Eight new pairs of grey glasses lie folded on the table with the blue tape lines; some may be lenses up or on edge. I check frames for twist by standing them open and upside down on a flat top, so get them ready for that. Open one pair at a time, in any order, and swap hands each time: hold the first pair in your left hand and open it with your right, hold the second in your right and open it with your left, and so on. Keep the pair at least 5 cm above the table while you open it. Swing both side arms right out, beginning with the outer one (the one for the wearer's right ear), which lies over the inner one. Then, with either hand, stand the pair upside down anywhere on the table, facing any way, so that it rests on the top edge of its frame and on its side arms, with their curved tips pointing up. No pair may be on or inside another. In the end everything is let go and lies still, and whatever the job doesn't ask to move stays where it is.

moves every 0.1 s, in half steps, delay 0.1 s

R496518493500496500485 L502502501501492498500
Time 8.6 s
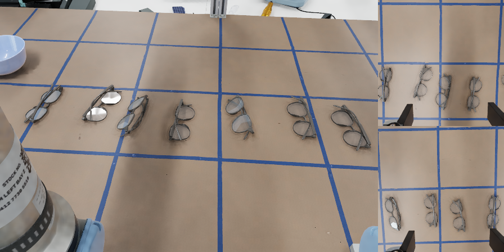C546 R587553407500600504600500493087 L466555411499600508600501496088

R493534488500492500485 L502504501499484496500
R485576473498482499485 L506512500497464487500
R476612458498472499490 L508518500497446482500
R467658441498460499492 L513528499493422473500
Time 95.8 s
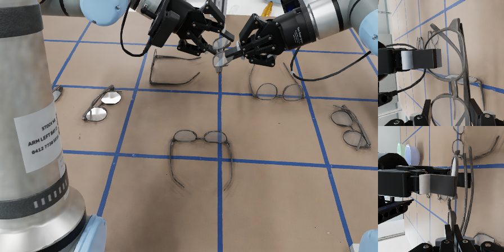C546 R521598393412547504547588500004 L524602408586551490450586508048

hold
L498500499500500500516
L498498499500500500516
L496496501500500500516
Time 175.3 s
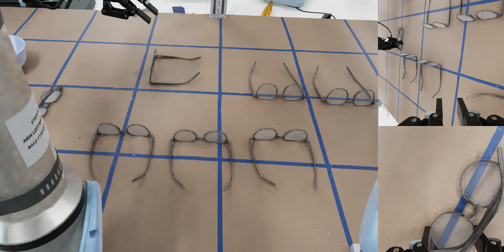C546 R642644391500600499408500461052 L480584411574567497433574493020

R500480500
R500458500
R496420501500496500490
R491386504501492502490
R470376504500474506490
R448376502501458511490
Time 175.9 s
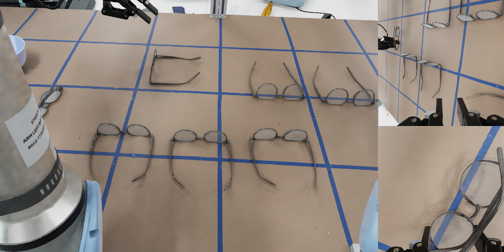C546 R641636391499600499409499459052 L480584411574567497433574493020

R414398503501432517490
R387422502504412522490
R358440502508390529490
R335452502513374535490
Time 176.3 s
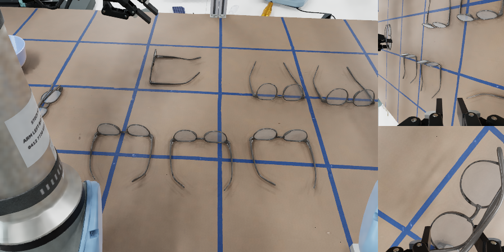C546 R632624391493600498422494438052 L480584411574567497433574493020

R310454503520356539490
R294454502527344543490
R277452502538332548490
R267452501548326551490
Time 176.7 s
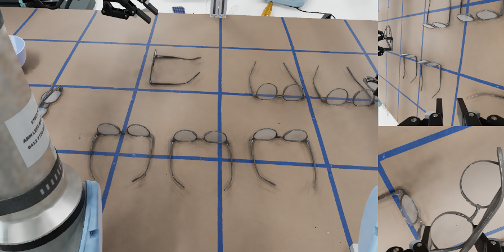C546 R610619391478598497470490405052 L480584411574567497433574493020

R259450501560324554490
R254448502567324556490
R254448502577328557490
R254448502586332557490
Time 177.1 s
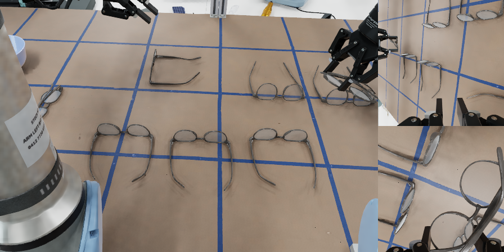C546 R581613391459591495541513410052 L480584411574567497433574493020

R263452502590342556490 L515504500
R269454502594352556490 L527508499
R285456502595366554490 L563516497
R298458501594378551490 L595526495
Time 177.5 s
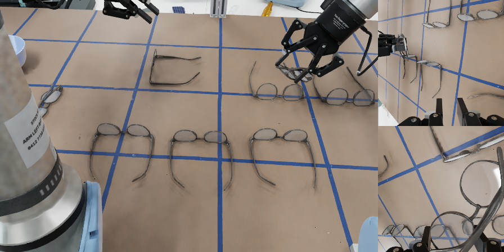C546 R552608391442581493578552465052 L481584411574567497433574493020

R323462502587396545490 L622532493
R342466501580410541490 L641538492
R373472502566430533490 L638536491
R398478500555446528490 L627534492
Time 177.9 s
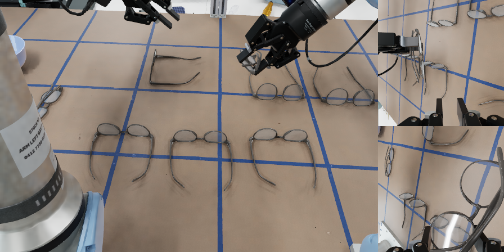C546 R530604391431571491568569523052 L494588411574568497432573493020

R433484502536464519490 L593524493
R458490503523478513490 L562516495
R477494502513488506490 L537510496
R489496503507494504490 L519506497
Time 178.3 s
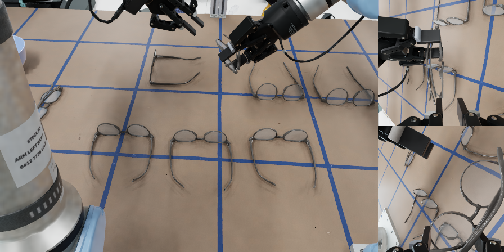C546 R520602391426567490556569546052 L507591410574567497433574493020

R495496503 L509504498
R497498503 L504504499
R499498504
hold
